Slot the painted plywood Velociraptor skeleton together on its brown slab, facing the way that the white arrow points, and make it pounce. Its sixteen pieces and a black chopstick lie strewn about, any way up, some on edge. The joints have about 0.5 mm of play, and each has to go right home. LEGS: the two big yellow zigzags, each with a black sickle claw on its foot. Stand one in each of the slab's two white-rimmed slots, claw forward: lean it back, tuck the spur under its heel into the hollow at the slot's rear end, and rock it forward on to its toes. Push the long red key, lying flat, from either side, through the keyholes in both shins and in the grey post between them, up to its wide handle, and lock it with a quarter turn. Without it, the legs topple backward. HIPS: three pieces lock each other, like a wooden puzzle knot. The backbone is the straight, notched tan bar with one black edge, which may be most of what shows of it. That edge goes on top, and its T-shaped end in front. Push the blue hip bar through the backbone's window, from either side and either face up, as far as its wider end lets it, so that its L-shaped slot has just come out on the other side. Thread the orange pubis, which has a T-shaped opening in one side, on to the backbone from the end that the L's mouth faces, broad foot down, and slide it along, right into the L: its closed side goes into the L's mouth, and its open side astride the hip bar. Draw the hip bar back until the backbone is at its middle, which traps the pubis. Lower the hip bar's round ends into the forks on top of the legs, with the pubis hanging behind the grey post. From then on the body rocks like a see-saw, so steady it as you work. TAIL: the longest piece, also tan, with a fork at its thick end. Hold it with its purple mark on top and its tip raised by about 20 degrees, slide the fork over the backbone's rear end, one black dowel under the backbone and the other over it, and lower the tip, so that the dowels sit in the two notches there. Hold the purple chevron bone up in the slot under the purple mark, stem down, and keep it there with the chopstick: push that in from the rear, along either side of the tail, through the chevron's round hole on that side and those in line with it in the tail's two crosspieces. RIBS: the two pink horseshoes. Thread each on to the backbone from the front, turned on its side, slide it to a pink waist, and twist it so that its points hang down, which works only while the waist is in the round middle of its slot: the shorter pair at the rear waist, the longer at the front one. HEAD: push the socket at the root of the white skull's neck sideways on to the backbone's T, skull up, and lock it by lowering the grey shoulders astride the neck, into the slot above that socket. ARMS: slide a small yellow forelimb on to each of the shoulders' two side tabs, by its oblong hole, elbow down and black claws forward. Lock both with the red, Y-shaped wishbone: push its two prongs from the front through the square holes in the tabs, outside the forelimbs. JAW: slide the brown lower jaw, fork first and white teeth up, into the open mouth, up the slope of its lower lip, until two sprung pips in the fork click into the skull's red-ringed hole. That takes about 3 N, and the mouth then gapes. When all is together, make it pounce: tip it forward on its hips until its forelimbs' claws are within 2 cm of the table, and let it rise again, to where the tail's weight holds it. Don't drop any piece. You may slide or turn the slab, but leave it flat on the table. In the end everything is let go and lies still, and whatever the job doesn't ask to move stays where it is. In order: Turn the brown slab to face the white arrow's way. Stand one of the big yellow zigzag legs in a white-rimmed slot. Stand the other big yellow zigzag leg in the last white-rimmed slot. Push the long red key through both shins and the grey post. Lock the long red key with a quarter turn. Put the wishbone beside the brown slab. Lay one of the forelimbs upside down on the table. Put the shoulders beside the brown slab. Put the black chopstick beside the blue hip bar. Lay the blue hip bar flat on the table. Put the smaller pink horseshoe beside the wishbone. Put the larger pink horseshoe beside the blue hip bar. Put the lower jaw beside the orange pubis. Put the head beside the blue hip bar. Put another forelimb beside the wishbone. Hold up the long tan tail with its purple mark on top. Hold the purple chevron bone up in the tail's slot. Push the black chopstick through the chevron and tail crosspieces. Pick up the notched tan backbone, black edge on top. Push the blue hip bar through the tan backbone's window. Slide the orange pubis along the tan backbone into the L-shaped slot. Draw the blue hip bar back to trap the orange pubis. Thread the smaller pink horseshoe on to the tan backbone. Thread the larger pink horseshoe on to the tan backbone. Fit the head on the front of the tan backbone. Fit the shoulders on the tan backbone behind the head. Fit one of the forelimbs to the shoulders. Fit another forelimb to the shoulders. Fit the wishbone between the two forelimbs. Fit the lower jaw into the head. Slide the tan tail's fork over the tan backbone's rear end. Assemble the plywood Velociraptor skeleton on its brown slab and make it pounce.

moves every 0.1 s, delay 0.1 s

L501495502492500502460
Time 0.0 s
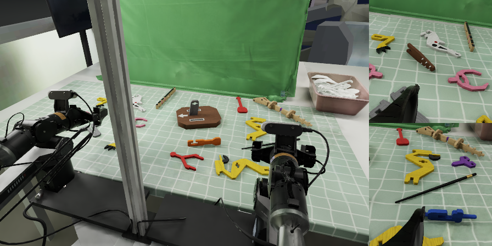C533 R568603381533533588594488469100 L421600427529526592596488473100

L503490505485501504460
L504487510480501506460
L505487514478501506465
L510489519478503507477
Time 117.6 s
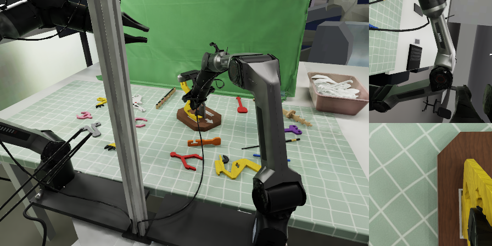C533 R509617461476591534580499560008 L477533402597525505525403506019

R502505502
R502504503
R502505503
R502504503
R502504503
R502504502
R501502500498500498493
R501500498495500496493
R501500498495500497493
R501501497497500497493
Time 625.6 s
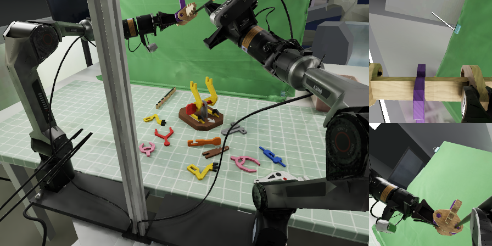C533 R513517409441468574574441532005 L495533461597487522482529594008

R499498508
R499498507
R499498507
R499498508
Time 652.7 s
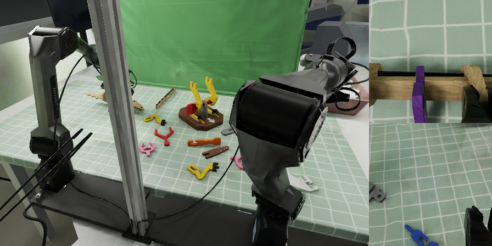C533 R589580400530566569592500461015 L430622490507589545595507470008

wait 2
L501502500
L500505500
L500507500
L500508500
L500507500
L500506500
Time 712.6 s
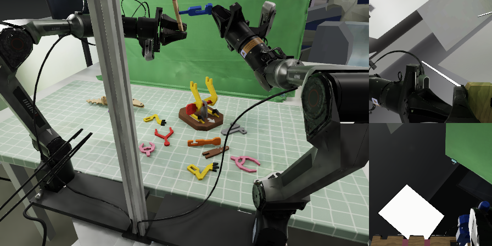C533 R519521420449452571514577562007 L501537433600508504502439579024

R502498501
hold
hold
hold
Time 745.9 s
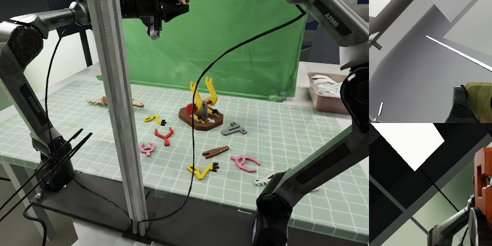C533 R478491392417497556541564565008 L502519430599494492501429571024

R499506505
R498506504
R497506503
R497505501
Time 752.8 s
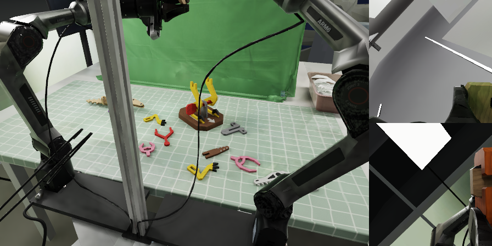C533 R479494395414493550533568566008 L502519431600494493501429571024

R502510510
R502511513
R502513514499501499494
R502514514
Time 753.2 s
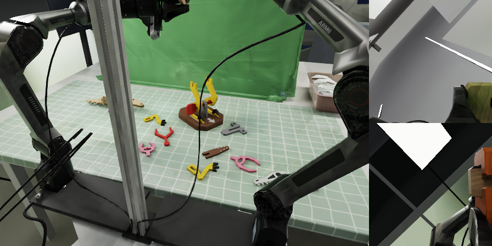C533 R480495395414493550533567566008 L502519431600494493501429571024

R501515514499501498494
R501515513499501498494
R502516514499501498494
R501514512
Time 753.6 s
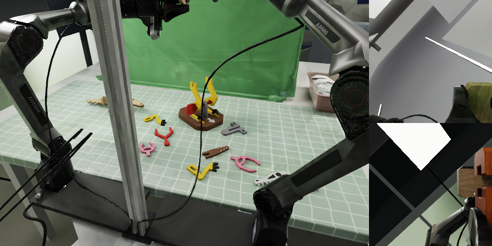C533 R481496397414492550533566568008 L502519431600494493501430571024

R500512510
R499511509
R500511509
R500510509
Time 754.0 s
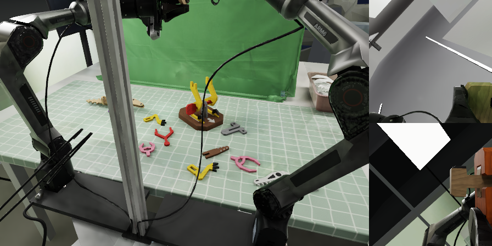C533 R481497398414492550533565568008 L502519430600494493501430571024

R499510509
R499509507
R499507505
R498505504
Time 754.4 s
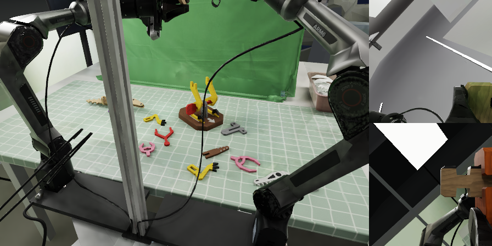C533 R482498399414493551535566567008 L502519430599494492501430571024

R498503502
R498502502
R498502502
R498502502
R498502501
R498502501
R498502501
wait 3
R501502501
R502503502
R502505503
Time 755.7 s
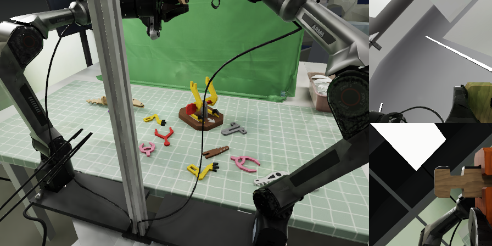C533 R482499400414493551534567566008 L502519431600494492501429571024

R503507505
R503508505
R503508505
R503507504
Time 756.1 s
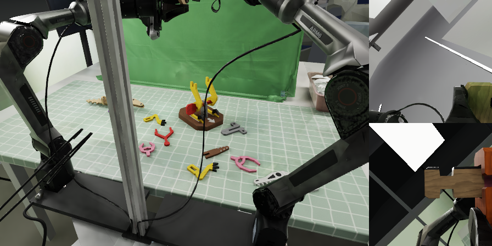C533 R482500402415493552534567566008 L502519431600494493501429571024

R502506503
R502507503
R503507504
R502507504
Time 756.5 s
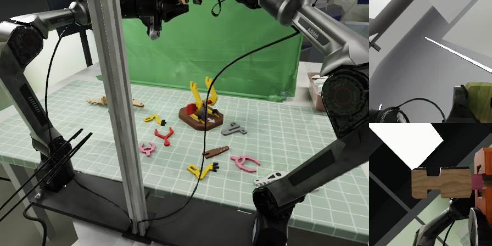C533 R483502404415493552534567566008 L502519431600494493500429571024

R502507503
R502507503
R502507503
R502506503
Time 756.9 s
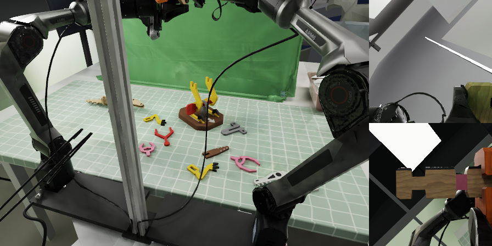C533 R484504406415493552535567565008 L502519431600494493500430571024

R502507503
R502506503
R502506503
R502507503
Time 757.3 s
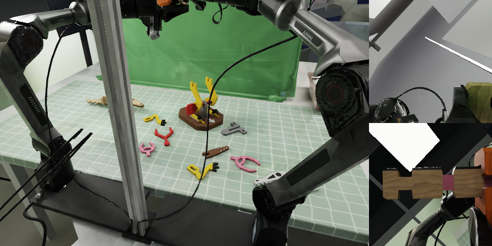C533 R485506407415493552535567565008 L502519431600494493501430571024

R502507502
R502507503
R503507504
R502506502
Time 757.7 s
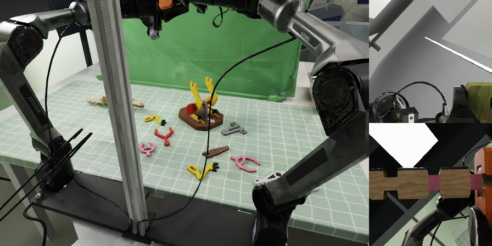C533 R486507409415493552535567565008 L502519431600494493501430571024

R502506503
R502506503
R502506502
R501504501
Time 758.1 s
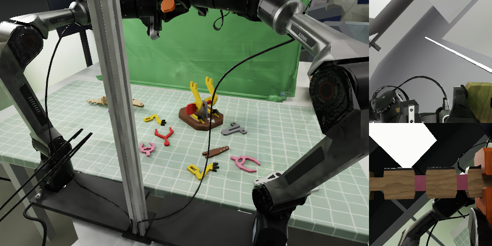C533 R487509411415494552535567565008 L502519431600494493501430571024

R500502499
R500501498
R500501498
R500501498
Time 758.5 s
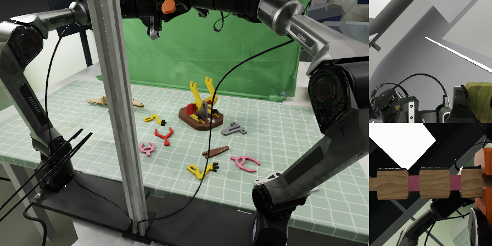C533 R487510411415494552535567565008 L502519431600494493501430571024

hold
R500499498
R500499498
R500499498
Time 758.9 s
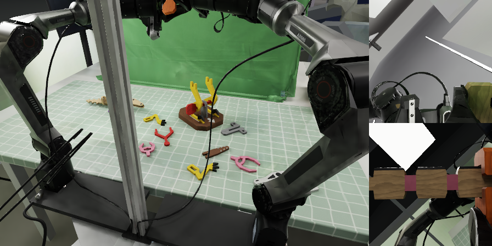C533 R487510412415494552535567566008 L502519431600494493501429571024

R500499498
R500499498
R500499498
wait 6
R501500501
R502502503
R503504504
R503505506
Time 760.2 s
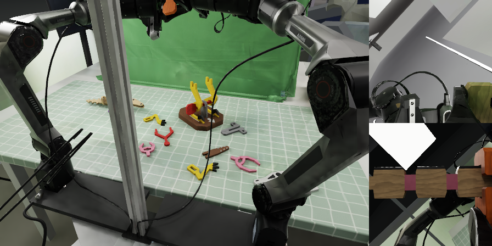C533 R488511411414494551535567566008 L502519430600494492501429571024

R504506508
R504508510
R505509513
R506510514
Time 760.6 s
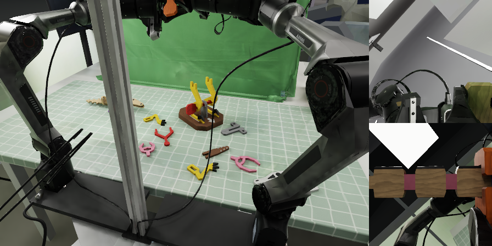C533 R488511411413493549533566568008 L502519430600495492502429570024

R505510513
R503507510
R502504508
R502503507
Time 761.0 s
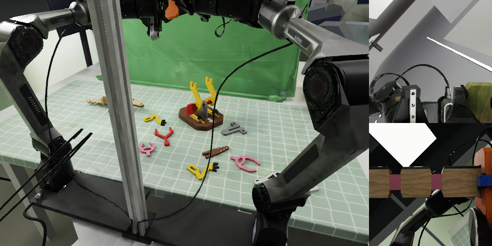C533 R489513413414493550534566567008 L502519430600495492501429570024

R502504507
R502503507
R502503506
R501502504
hold
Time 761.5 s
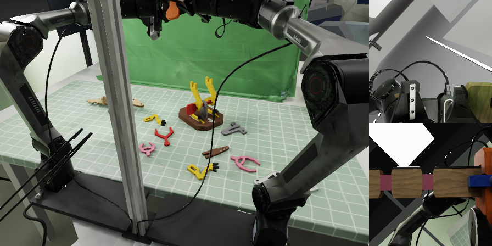C533 R489514415414494551534567566008 L502519430600494492501429571024

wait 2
R500500500501499500514
R500500500501499500511
R500500500501500500508
R500499498
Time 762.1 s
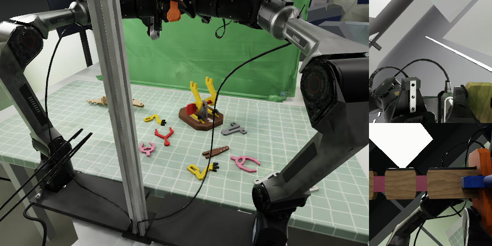C533 R489514415414494551535567566018 L502519430600494492501429571024

R500498498
R500497498
R505498494
R510498491
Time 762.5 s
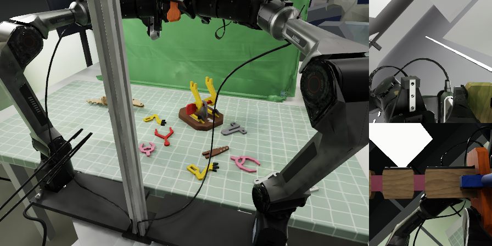C533 R489515416414494551535567566018 L502519430600494492501429571024

R513498489500500500500
R509497490
R507498491
R507499492
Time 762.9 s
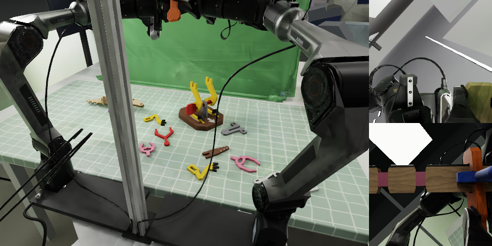C533 R493515414415494552535567566018 L502519430600494492501429571024

R508500492
R508499491
R508498490
R507498491
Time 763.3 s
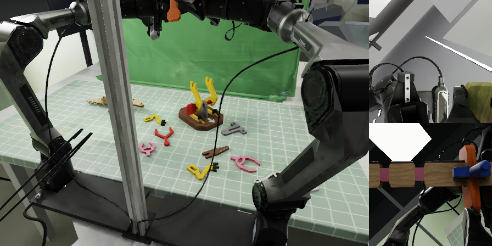C533 R495515413415494552536567566018 L502519430600494492501429571024

R505497493
R502497495
R501497496
R501497496
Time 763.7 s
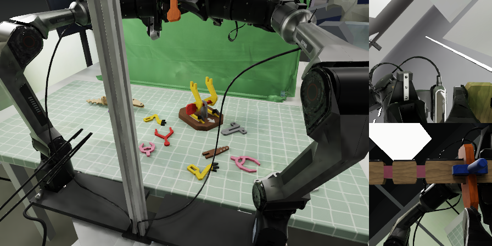C533 R496515412415494552535567566018 L502519430600494492501429571024

R501497496
R500498496
R500499498
hold
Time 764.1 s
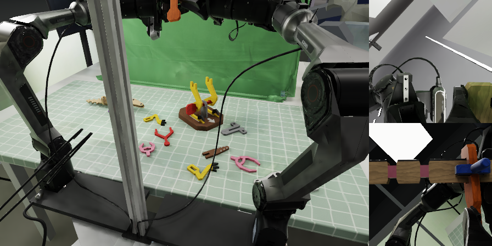C533 R497514411414494551535567566018 L502519430600494492501429571024

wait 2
R508502498497501502505 L501506506503497502490
R516503496494501503505 L502511511506495504490
R517505500488502506500 L502515515509494506490
R514506505484503509500 L502518518511493507490
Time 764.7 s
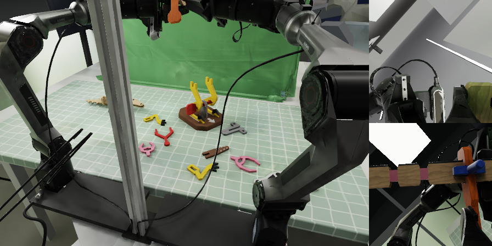C533 R500515410415494553534570562022 L502520432600496494501427569024

R512507509481504511500 L502519520511492508490
R512507511480505512500 L502520522511492508490
R512507511480506512500 L502519522510492508490
R513507512481507512500 L501519522510493507490
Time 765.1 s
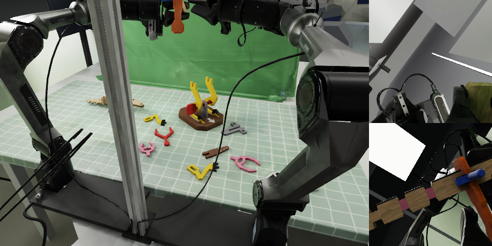C533 R503517412417495556526585546023 L503524436600503501502420559024

R514507513481507512500 L500518521510494507490
R515508514481508512500 L500517521510494507490
R515509513481508512500 L500514516507495505490
R515509513481508512500 L501510511504497503490
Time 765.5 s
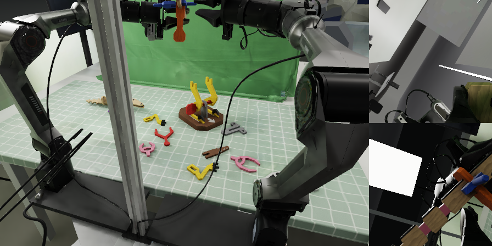C533 R507519414422496562515596525023 L503529441599509508504414551024

R515509513482508513500 L501507507502498502490
R515508513483507512500 L501507506
R511506510489506508500 L501507506
R504504509494504504500 L501506505
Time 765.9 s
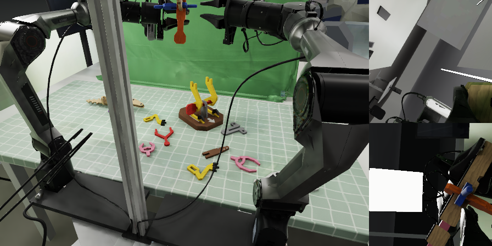C533 R511521417426498567501600505023 L503529442599510510504413549024

R499503510498503501500 L501505504
R497502510 L500504503
R495502511 L500502502
R495503512
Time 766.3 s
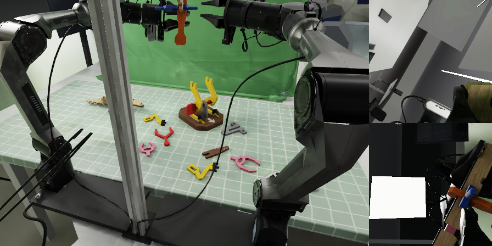C533 R511521419428498569498600502023 L503530443599511510505413548024

R495502513
R497501511
R499500508
R500500507
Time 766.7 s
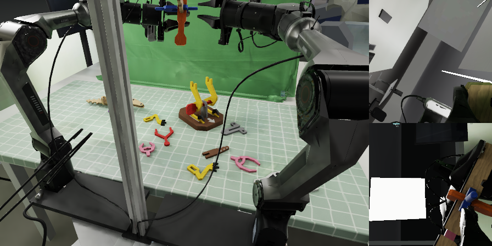C533 R509522420428498569498600501023 L503531443599511510505413548024

R500500506
R501500506
R501501506
R501501505
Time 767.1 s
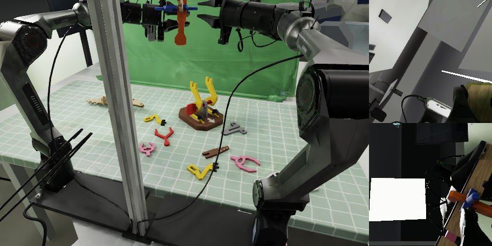C533 R509522421428498570498600501023 L503531443599511511505413548024

R500501503
hold
hold
hold
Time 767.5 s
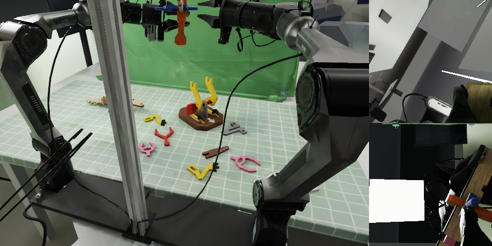C533 R509522422429499570499600501023 L503531443599511511505413548024

hold
R498500502501500499500
R496500504501499497500
R494500506502499497500
R494500506502500497500
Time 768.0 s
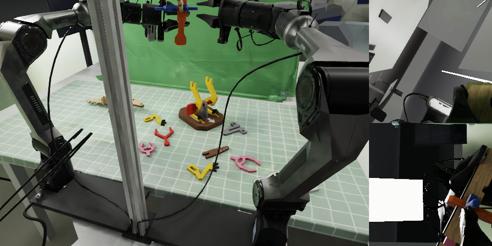C533 R508522423428499570501600502023 L503531443599511511505413548024

R495500504
R496499504
R495499505
R494500506
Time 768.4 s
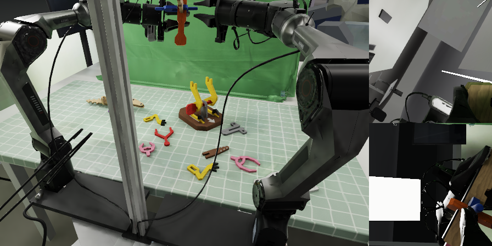C533 R506522424428500570503600504023 L503531443599511511505413548024

R496500505
R496500505
R495499505
R494499506
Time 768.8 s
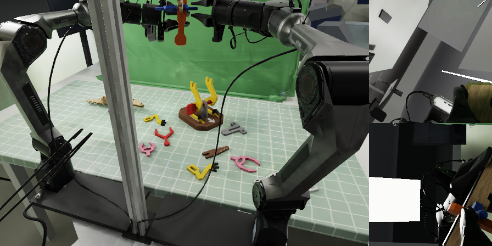C533 R505522426428500570503600504023 L503531443599511511505413548024

R496500505
R498500503
hold
hold
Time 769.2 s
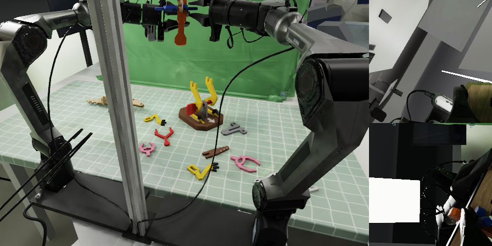C533 R503522428428500570503600504023 L503531443599511511505413548024

hold
hold
R500500500500500500485
R500500500500500500485
R500500500500500499493
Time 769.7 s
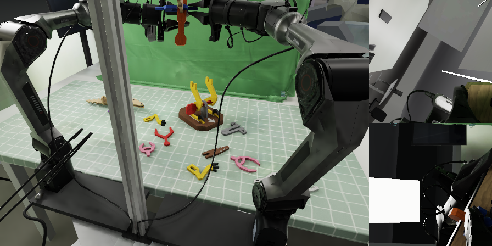C533 R503522428428500570503600504011 L503531443599511511505413548024

hold
hold
hold
hold
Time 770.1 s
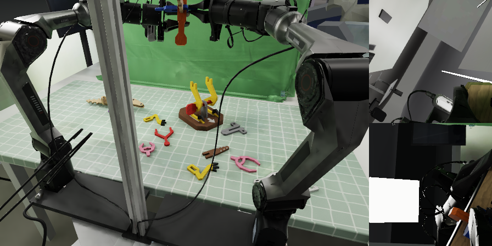C533 R503522428428500570504600504007 L503531443599511511505413548024

hold
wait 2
R502500499500500501500
R505500499500500502500
R506501499
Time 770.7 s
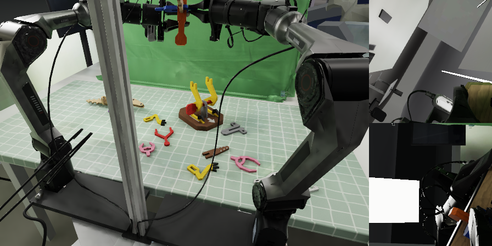C533 R503522428429500570504600504007 L503531443599511511505413549024

R508501499499500503500
R509502498
R509502498499501503500
R509502498
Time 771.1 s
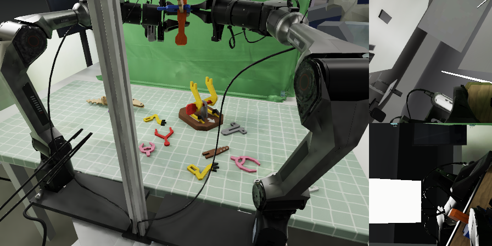C533 R505522428428499570502600503007 L503531444599511511505413549024

R510502497500501502500
R508501497 L500499498
R506500497 L500498498
R504500497 L500498499
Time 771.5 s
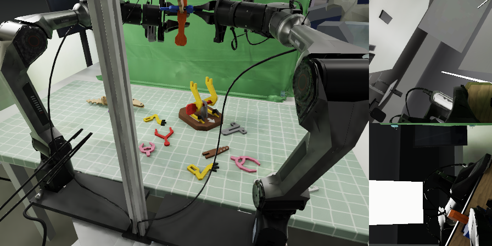C533 R507523428429499570500600502007 L503531444599512511505413549024

R504500497 L500498498
R503500497 L500498498
R503500497
R502500498
R501500498
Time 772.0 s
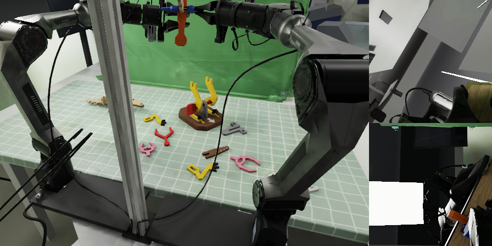C533 R507523428429498570500600502007 L503531444599512511505413549024

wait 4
R499499501
R498499501
R498499501
R498499501
R498499501
R498499501
R498499501
hold
hold
